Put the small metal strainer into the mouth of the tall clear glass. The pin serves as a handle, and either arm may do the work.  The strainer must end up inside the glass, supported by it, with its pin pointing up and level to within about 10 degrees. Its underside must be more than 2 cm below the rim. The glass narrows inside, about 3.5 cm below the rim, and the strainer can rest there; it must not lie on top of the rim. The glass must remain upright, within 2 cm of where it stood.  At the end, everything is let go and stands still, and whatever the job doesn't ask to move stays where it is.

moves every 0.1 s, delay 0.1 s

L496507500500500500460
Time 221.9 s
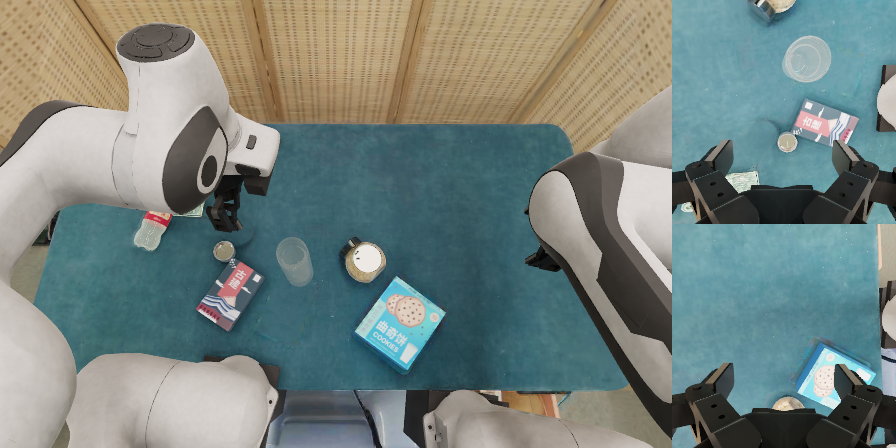C569 R582648299497600497480497402085e563561185 L459648316500600496482496402085e439562202

L492515500500500500460
L483528500501500500460
L475539500501500500464
L465553499500501501474
L459561498500501501484
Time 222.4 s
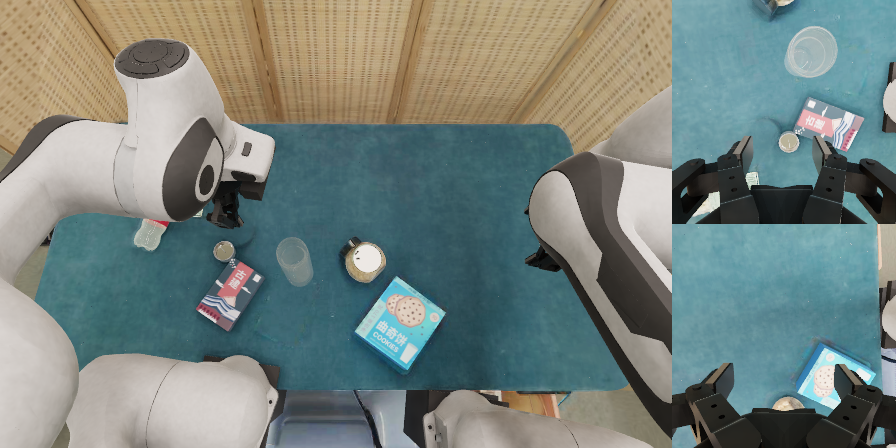C569 R582648299497600497480497402085e563561185 L456654316501600498483498401047e439561203

L456567498500501501494
L456570498
L457572498
L458573498
L463571498499502501500
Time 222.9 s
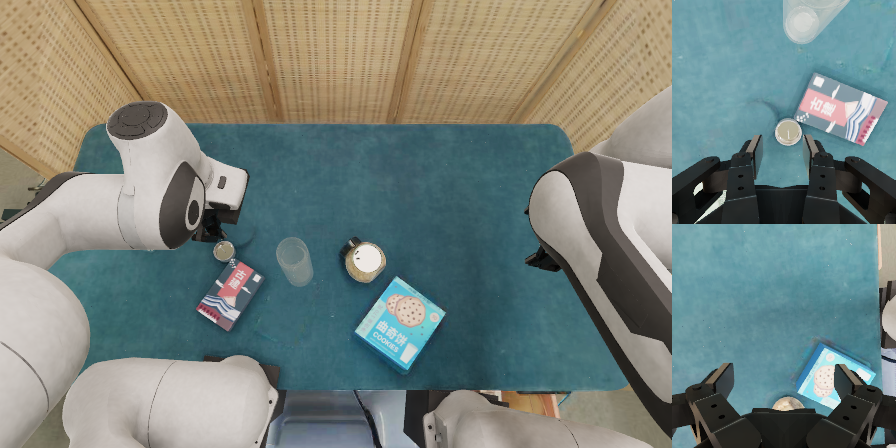C569 R582648299497600497480497402085e563561185 L441676317501600500484500401036e440558212

L467569498
L476564498499502501500
L483559498
L489552498
L493545498
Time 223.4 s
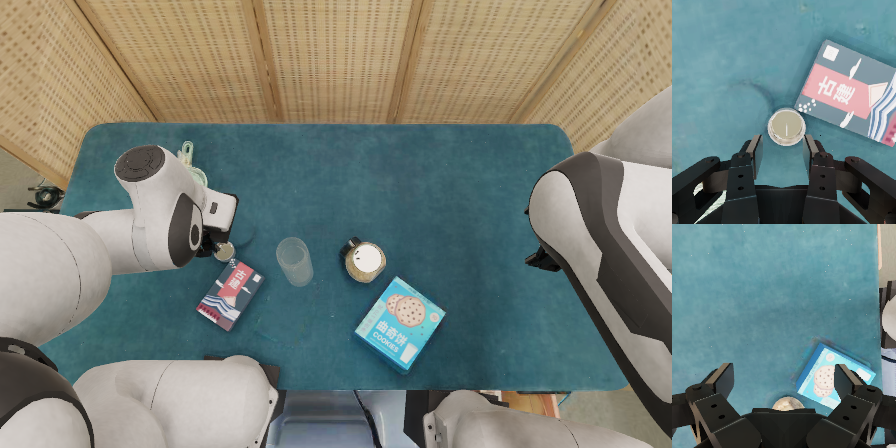C569 R582648299497600497480497402085e563561185 L432697317501600501484501401036e440553234

L496537498
L498530499
L499522500
L498517501
L498511502
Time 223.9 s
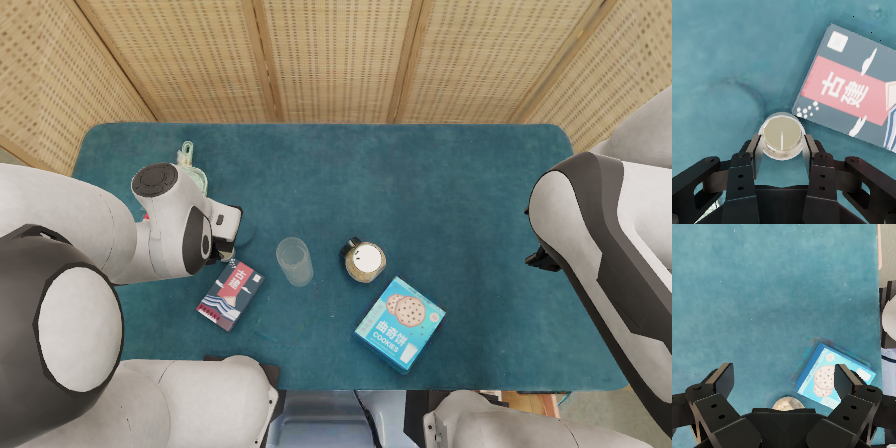C569 R582648299497600497480497402085e563561185 L431708316500600500483500401036e440554250

L498508502
L498506501
L499505501
L499504500
L499504500
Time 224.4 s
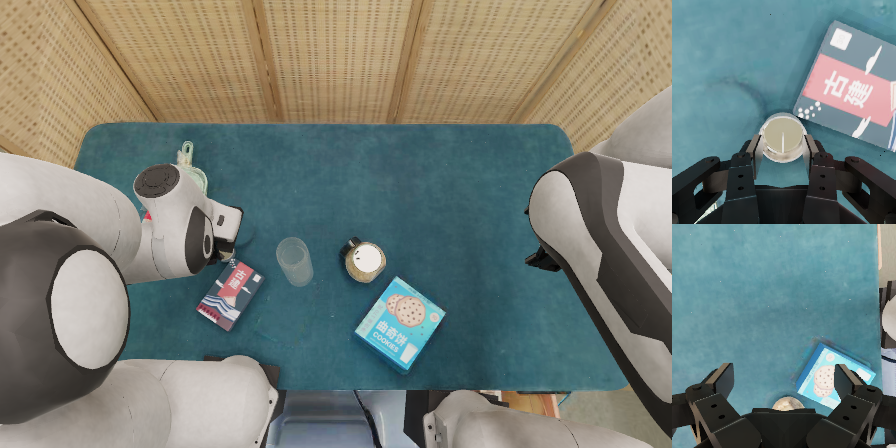C569 R582648299497600497480497402085e563561185 L431709316500600500483500401036e440555252

L499504500
L499504500
L499502501
L500501501
hold
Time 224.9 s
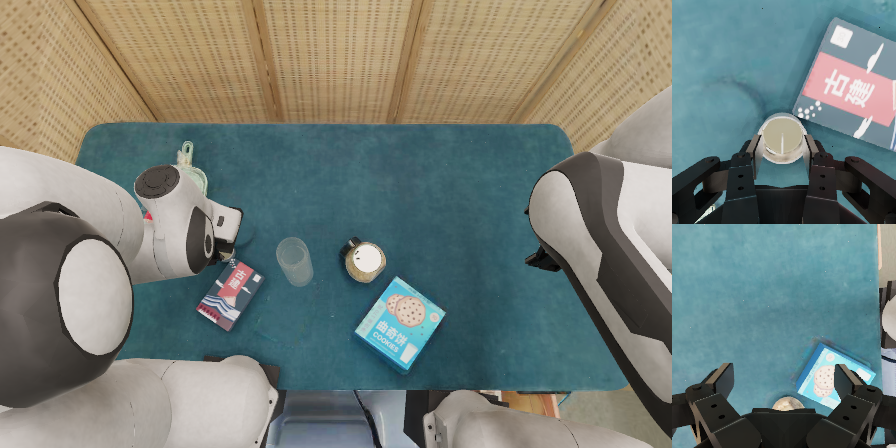C569 R582648299497600497480497402085e563561185 L431711316500600499482499402036e440555254

hold
hold
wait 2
L500499499501500500464
L500499499501500500464
L500499499501500500467
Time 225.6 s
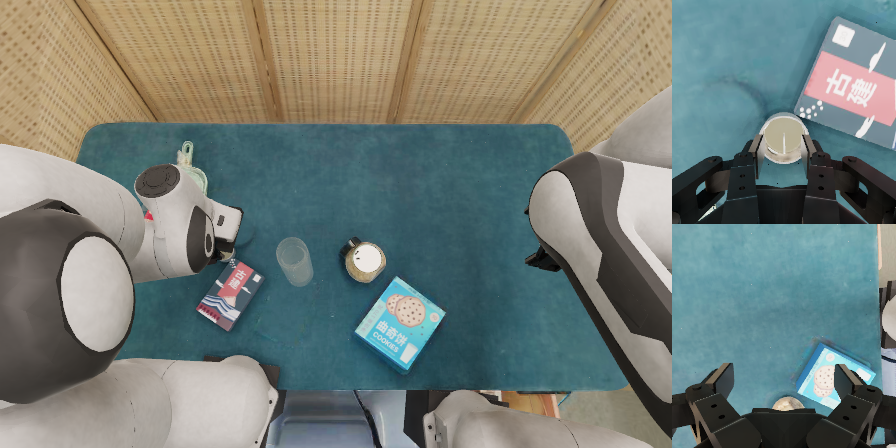C569 R582648299497600497480497402085e563561185 L431711317500600499482499402028e441555254

L500500498500500500477
L500500498500500500487
L500500498
L500500498
L500500498
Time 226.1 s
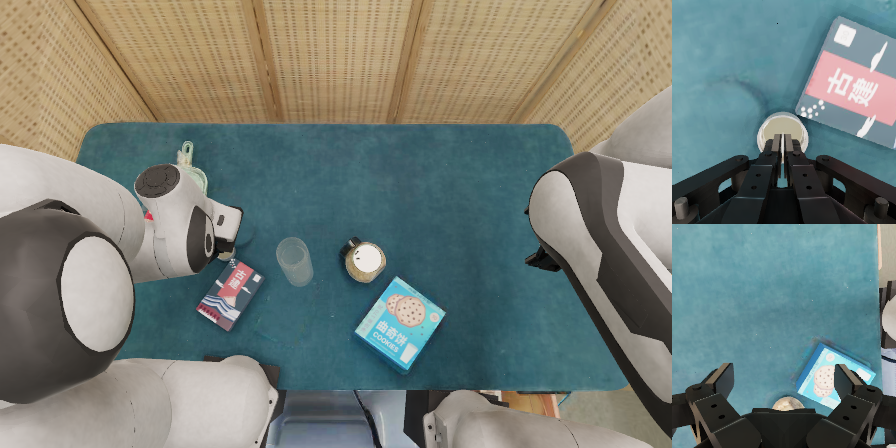C569 R582648299497600497480497402085e563561185 L431711317500600500482500402002e440555253

L500500498
L500500498
L500500498
L500500498
L501493498
L501486498
L502472498
L503460499
L506445499
L510435498
L513436497
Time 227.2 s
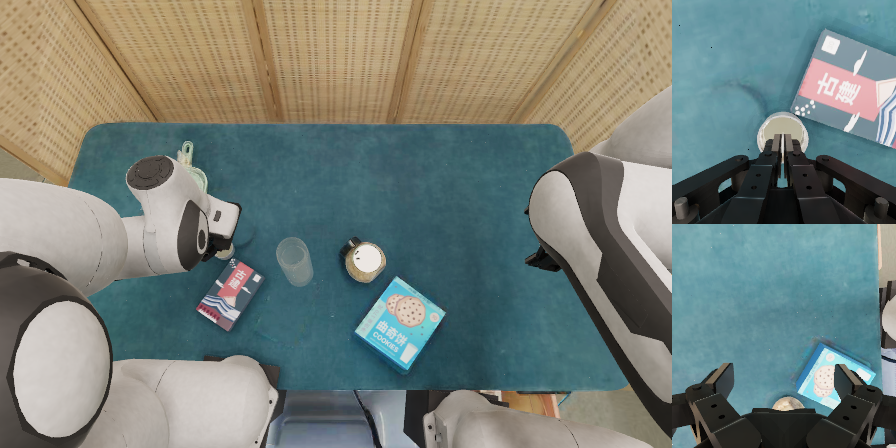C569 R582648299497600497480497402085e563561185 L432702316501600498481499402002e440554242

L513440496502498502497
L511451495501498502497
L509460494501498503497
L505474495500498503497
L503484497500498502497
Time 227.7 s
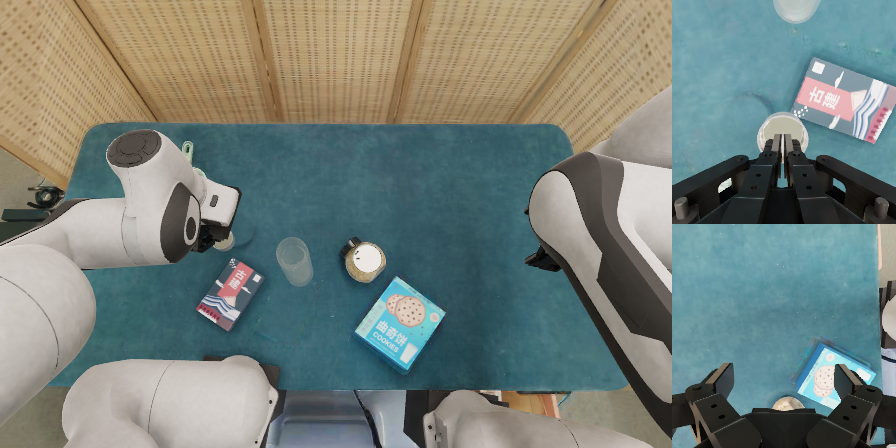C569 R582648299497600497480497402085e563561185 L437685315502600500481500402002e440556218

L501491497
L500495498499498502497
L499496498499498502497
L499495499499498502497
L499495500
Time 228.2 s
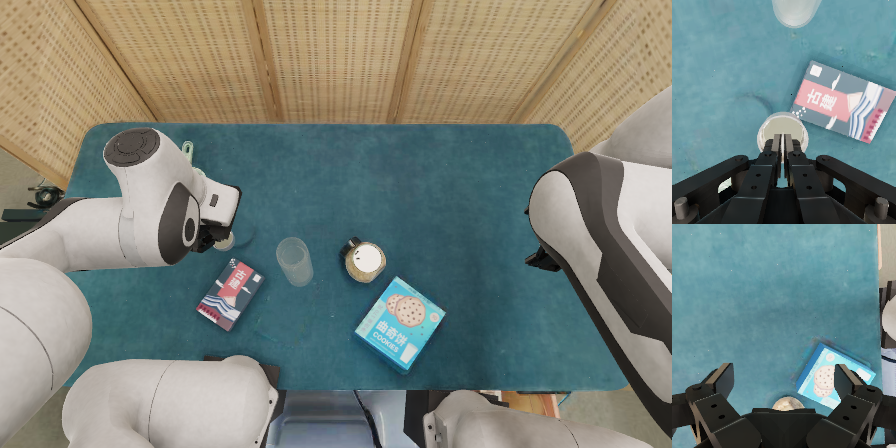C569 R582648299497600497480497402085e563561185 L437683314502600500481501402002e440557214

L499495501
L499496502
L498498502
L498499502
hold
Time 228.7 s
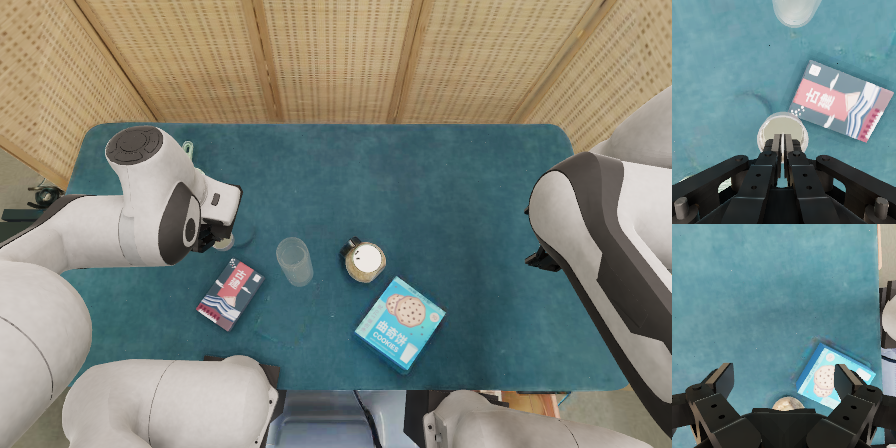C569 R582648299497600497480497402085e563561185 L438682314500600500483500402002e441557213

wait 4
L502494499
L505486499
L512473497
L520463496
L533453492
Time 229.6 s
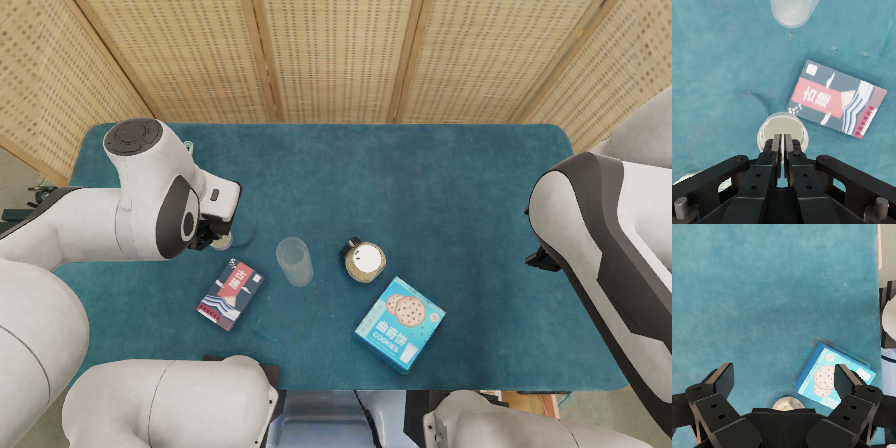C569 R582648299497600497480497402085e563561185 L438678314499600498482498402002e441558210

L545447489
L558449485502500497497
L565453482502500497497
L571466479502500497497
L574477478502500497497
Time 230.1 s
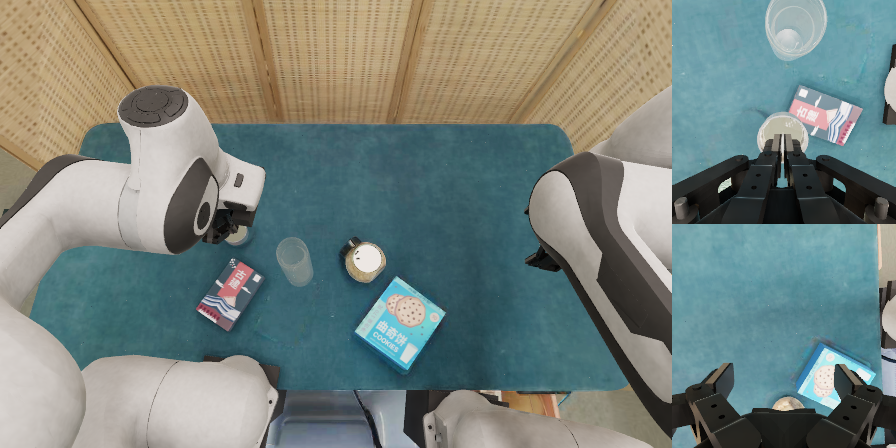C569 R582648299497600497480497402085e563561185 L453661310497600499483498402002e439564197

L568493479501500497497
L560505481500500497497
L544514486500500496497
L531519490499500496497
L520520494500499496497
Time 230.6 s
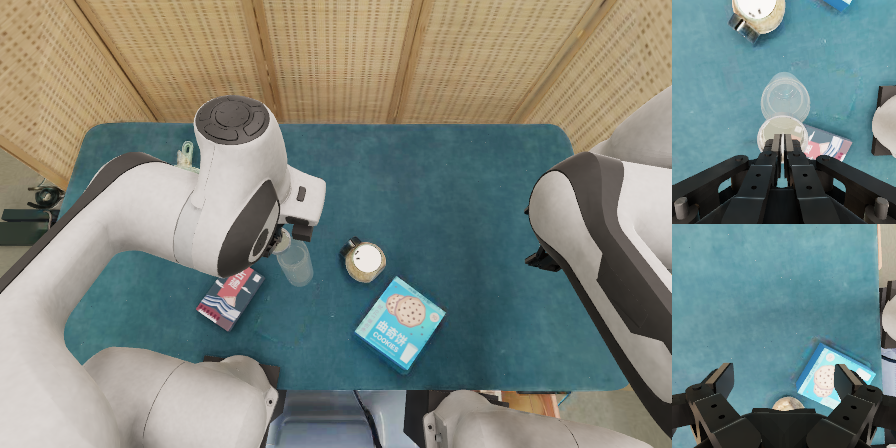C569 R582648299497600497480497402085e563561185 L473658304496600500482499402002e436567194

L514519497500499496497
L511515499500499496497
L511510499501500496497
L511507500501500496497
L510506499501500496497
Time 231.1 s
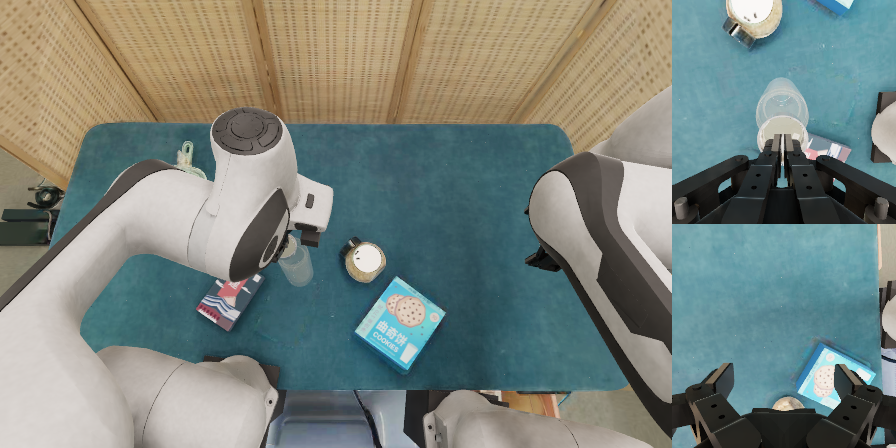C569 R582648299497600497480497402085e563561185 L475661303496600499482498402002e436565196

L510506499501500496497
L510506499501500496497
L508505499501500497497
L505504499
L503502500
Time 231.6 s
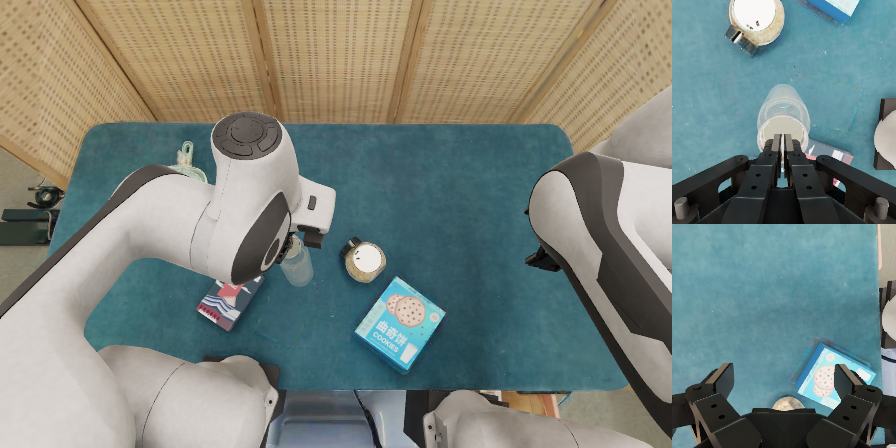C569 R582648299497600497480497402085e563561185 L477663303499600500482499402002e435565196

hold
hold
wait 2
L500502500
L501504500
L501506500
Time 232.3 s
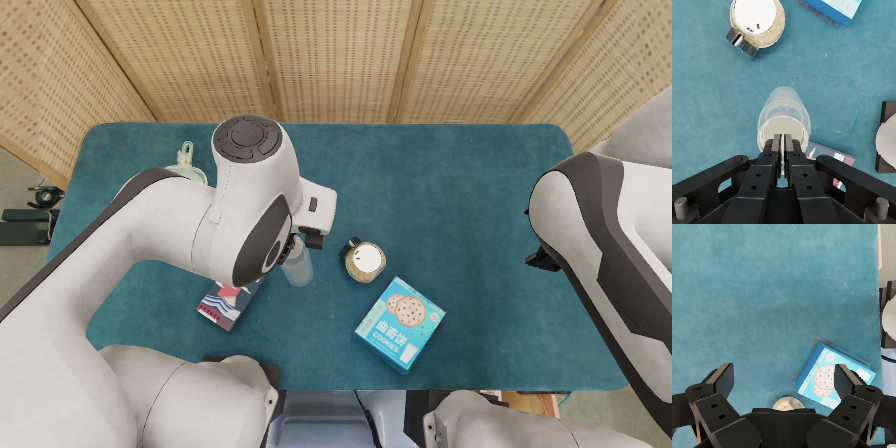C569 R582648299497600497480497402085e563561185 L477663303500600500482500402002e435565196

L500508500
L500509499
L500510499
L500509499
L500509500
